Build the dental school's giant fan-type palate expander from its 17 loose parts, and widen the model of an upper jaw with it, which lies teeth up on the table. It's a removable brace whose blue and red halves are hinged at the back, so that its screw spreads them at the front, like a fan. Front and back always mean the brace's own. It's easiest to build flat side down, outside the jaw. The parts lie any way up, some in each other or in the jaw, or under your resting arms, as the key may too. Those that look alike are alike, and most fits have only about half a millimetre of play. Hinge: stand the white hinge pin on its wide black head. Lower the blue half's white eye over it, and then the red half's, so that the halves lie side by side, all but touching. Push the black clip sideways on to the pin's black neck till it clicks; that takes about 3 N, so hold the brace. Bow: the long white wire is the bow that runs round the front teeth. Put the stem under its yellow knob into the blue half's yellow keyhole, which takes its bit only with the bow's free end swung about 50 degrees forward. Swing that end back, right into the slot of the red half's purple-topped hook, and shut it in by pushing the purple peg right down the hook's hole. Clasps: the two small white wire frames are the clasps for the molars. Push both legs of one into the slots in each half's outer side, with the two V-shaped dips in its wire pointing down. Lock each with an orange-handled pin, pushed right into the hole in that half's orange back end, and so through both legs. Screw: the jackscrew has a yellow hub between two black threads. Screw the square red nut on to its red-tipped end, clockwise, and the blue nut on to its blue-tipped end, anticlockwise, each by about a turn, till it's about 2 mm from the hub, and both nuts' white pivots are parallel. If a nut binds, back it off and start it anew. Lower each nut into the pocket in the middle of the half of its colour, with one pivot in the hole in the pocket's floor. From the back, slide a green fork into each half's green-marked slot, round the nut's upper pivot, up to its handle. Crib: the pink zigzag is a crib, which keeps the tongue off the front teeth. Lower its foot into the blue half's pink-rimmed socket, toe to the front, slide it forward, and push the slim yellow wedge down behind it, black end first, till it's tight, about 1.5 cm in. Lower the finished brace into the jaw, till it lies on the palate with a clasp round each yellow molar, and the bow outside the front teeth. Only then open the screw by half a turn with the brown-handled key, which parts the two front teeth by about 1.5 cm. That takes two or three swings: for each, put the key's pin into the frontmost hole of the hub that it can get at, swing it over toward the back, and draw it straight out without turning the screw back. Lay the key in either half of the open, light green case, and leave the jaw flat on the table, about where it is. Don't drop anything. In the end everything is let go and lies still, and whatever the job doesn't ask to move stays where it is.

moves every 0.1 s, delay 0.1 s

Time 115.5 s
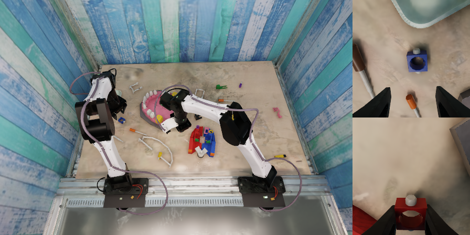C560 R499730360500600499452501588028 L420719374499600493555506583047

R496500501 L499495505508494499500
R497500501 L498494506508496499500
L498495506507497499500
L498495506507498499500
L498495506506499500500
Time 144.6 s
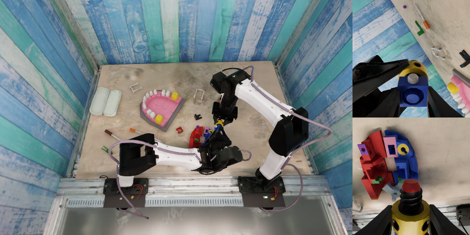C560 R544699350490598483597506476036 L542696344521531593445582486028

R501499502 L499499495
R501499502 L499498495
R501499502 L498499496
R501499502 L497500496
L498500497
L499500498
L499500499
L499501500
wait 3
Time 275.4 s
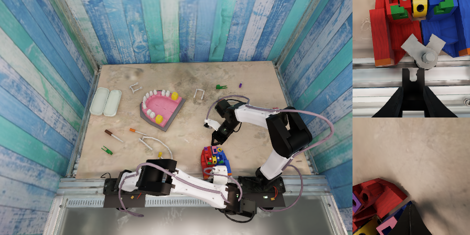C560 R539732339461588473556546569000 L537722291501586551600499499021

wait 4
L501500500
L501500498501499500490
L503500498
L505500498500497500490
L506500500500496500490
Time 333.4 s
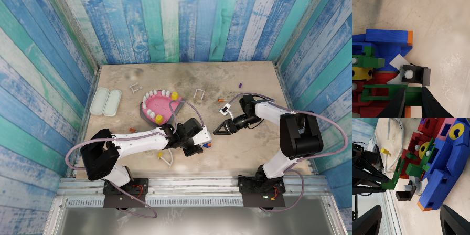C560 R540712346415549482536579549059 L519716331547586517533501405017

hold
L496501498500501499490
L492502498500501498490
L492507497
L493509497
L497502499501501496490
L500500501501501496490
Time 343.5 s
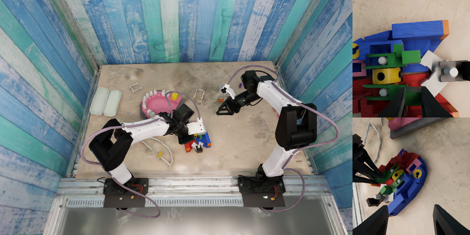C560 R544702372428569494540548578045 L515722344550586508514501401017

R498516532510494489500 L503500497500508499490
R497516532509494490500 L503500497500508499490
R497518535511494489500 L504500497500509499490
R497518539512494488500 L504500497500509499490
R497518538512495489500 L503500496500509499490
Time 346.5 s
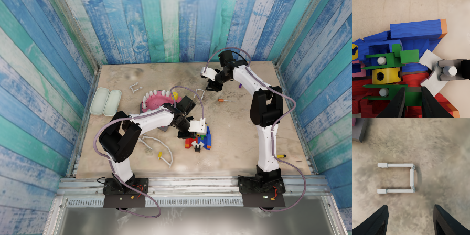C560 R536716419456585528530484594045 L517721346550586494484502401017

R499503502 L501500498
L501500498
L501500498
hold
hold
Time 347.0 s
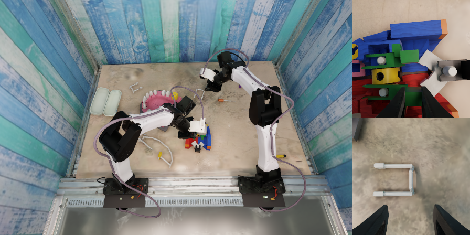C560 R536717420456585529530483594045 L518722346550586493484501401017

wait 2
L500500501500498500490
L500500501500496500490
L500500502500494500490
L500500503501493500490
L500500504501491500490
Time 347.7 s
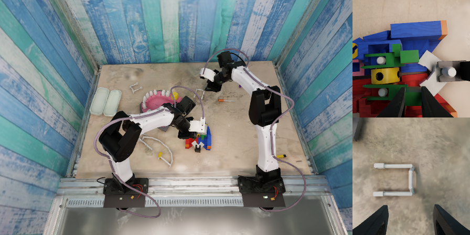C560 R536717420456585529530483594045 L518722346551586493486500401017

L500500504502491500490
L499500504502492500490
L498501503503494500490
L497501503503495501490
L497501503504495501490
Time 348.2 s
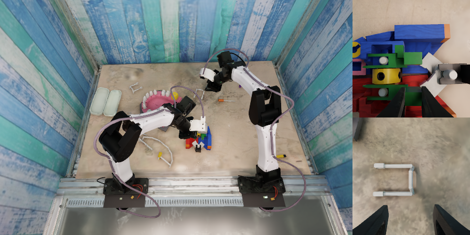C560 R536717420456585529530483594045 L518721346552585493490498400017

L497501503504496501490
L497501503503496501490
L497500503503498501490
L497500503502498501490
L497500503
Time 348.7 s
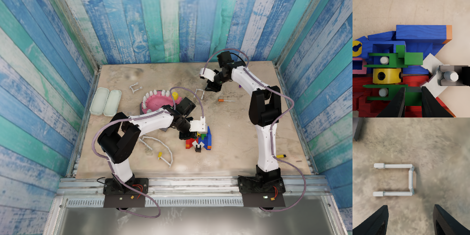C560 R536717420456585529530483594045 L518722346552585497494500400017

L497500502
L498500502
L498500502
L499500501
hold
R496507504500500500492 L500500500501501500519
R492513508501500501492 L499500500500501500519
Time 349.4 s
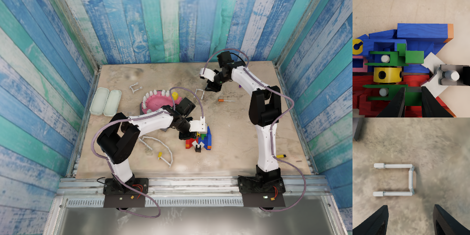C560 R536717420456585529530483594042 L518722346551586498494501400020

R489520510501500501484 L500499500500501500515
R485527512501500501486 L502498499
R484526511501500501492 L502498498
R485522511 L502498499
R487517512 L497494499
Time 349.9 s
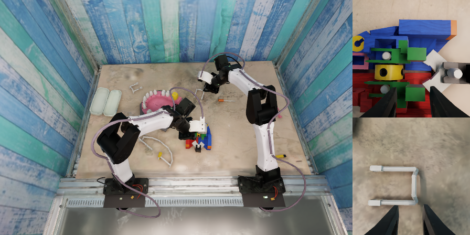C560 R533725421456586527528485595024 L518722347551586499495501400034

R489515514502502501500 L492489498498501500500
R489514513 L489485497
R489514513 L488482498
R490506513503501501500 L490478498
R493503512503501501500 L493477498497501500500
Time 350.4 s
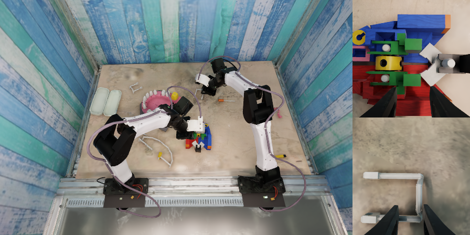C560 R531730422456586526528486595024 L514719346549587498494501400034

R495501511503502501500 L496476499
R495499511503502501500 L499481500
R495499511503502501500 L499483500498501498500
R495499510503502500500 L500485500
R496499509 L502482502499500497500
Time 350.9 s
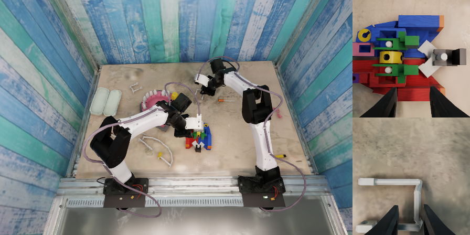C560 R530731423456586527529485594024 L512714346548588497494500400034

R497499505 L503481504500500496500
R498499503 L503480504501500495500
L503480504501500496500
L504483503500500496500
L504486503499500497500
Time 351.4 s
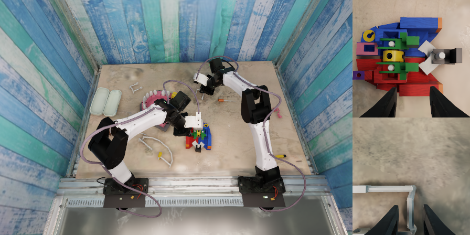C560 R529731424456585529530483594024 L512711346549587499494502400034

L503490502499500497500
L503491502499500497500
L503491502499500497500
L503491502499500497500
L503492502
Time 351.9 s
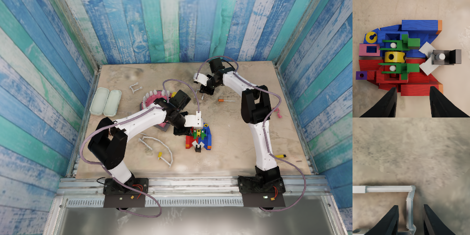C560 R529731424456585529530483594024 L512709347550587498494501400034

L503494501
L501497499
hold
hold
hold
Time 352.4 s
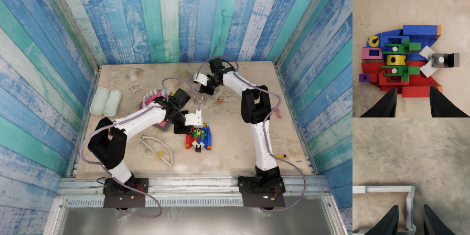C560 R529731424456585529530483594024 L513708347551586498494501400034

R500500500500499500494
R500500500500499500494
R500500499500499500488
R501501499500499500489
R500501498499499500491
R500501498499499500494
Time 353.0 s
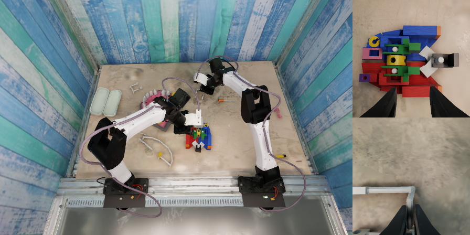C560 R529730425456585530530483594006 L513708347551586498494501400034

R500501498499500500495
R500501498499500500495
R500501498499500500495
R501501499499500500504
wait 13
R501492496498501500500 L500501500497495501492
R502484494497502500500 L499501499493489501492
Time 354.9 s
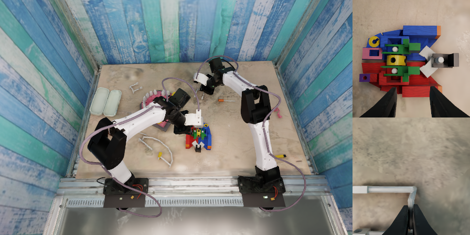C560 R529730425457585529530484594006 L513708347551586498494501400032

R502472487495508499500 L498503498490483501484
R501460483495513500500 L497505498487478502484
R501460486498513500500 L497505498489482502486
R500453477499517499500 L496508496488481502490
R500450471499521499500 L495510495487480503492
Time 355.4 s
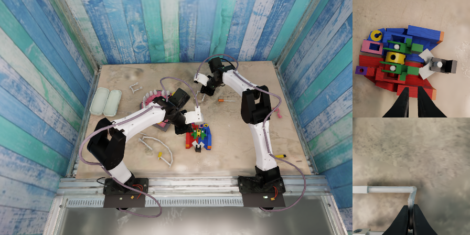C560 R530728419460589523538493592006 L513707347552586498513490401004

R501455475500519499500 L495510495489483503500
R502457474501520499500 L496510496489483503500
R506462470500523498500 L496511495489481503500
R508469473500520498500 L496511495490484503500
R508466472502522498500 L496512495490482503500
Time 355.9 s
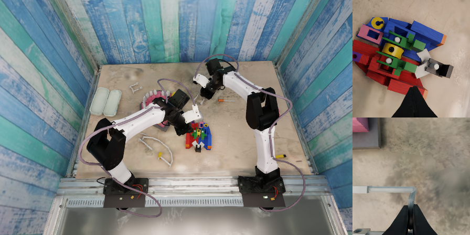C560 R529720405468592523555499583006 L511709345551586497532478408000

R510465469503524498500 L497511497490481502500
R511469474503521498500 L497511497492484502500
R510467473505522499500 L498510498491483502500
R512470471505524500500 L498510498491481502500
R513475473505522499500 L498509499493484502500
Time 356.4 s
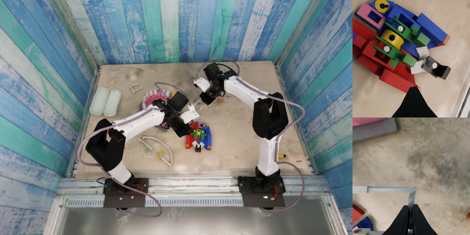C560 R531716392476594524571500570006 L510711344550587496549468419000

R512474473507523500500 L498510498492482502500
R514475471508525500500 L499510499491481502500
R515479475507522500500 L499510499493484502500
R514478476509523501500 L499511500493484502500
R516480475510525502500 L500512500493483502500
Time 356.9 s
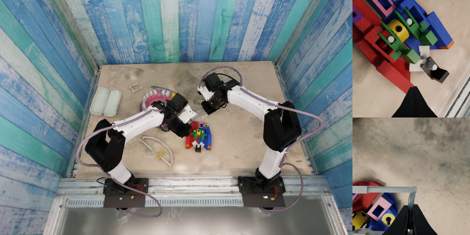C560 R534713378484595527584499554006 L509712343549587496564461434000

R516484477510522501500 L500512501495485502500
R516484477512524502500 L502517499497489502500
R517485478513525503500 L503521498498493502500
R517487481513523503500 L504521498499496502500
R517488481514524504500 L504516499500498502500
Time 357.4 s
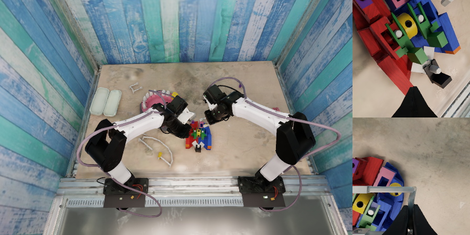C560 R540714363492595529594497534006 L509716342549587496571457444000

R518491481515525505500 L503514501
R517492484515523504500 L502514500500498503500
R518493483516523505500 L501514500500499503500
R519495483517525506500 L501514499499499503500
R519495486516522506500 L500514500500499503500
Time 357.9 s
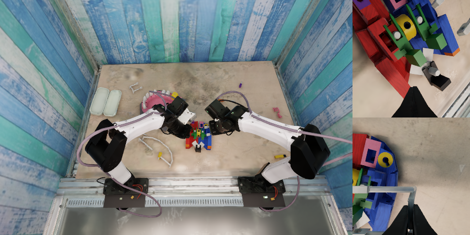C560 R546717351499593536599496513006 L510716343550587498571457444000

R517496489516520507500 L500514499499499503500
R514496493516518507500 L499511499
R513498492515516506500 L500506500
R511497495515514506500
R508493502514512505500
